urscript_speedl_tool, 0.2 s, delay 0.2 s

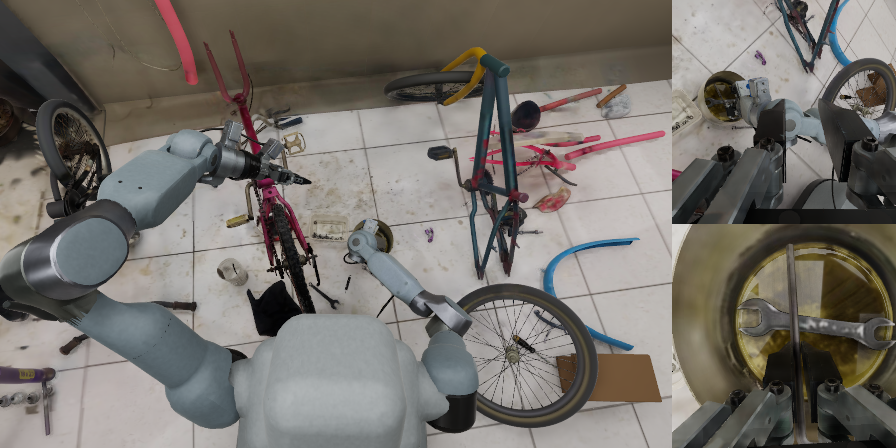R 126 1398 423, 13 95 30, 91 0 -40, 7. L -78 842 426, 76 64 10, 57 -58 -58, 22. Camera 1463, 0 94 34, 100 0 0

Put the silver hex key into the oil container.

speedl(in_tool([0.001, -0.001, -0.002, 0.02, -0.01, 0.02]), a=5) # right
rq_move(206) # right
speedl(in_tool([0.000, 0.000, 0.000, 0.00, 0.00, 0.00]), a=5) # left
rq_move(201) # left
